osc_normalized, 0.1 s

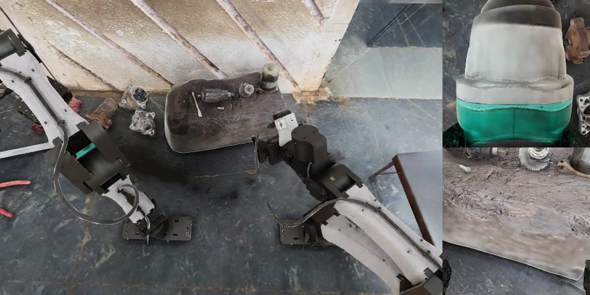R 235 -87 181, 78 42 -46, 47 -88 0, 93. L 227 477 265, 12 24 -96, 90 -44 0, 58. Camera -164 30 842, 47 2 -88, 3 -100 -1

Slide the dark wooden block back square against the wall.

[0.000, 0.000, 0.000, 0.000, 0.000, 0.000, -1.00, -0.017, -0.007, 0.006, 0.010, -0.003, -0.031, 0.62]
